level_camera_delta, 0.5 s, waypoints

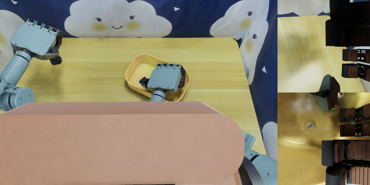R 127 834 458, 32 95 -5, -64 18 -75, 20, tips -72 -79 103, -72 -106 109, -50 -118 108, -14 -82 63, 5 -92 52. L -292 679 497, -15 99 2, -10 -4 99, 21, tips -72 82 101, -70 109 105, -48 122 106, -12 82 60, 8 91 52. Camera 846, 1 90 44, 100 -1 0

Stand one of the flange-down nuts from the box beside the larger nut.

R500504501501500501502t501500499i500500500m500500500r500500500l500500500 L500500500500500500501t500500500i500500500m500500500r500500501l500500500
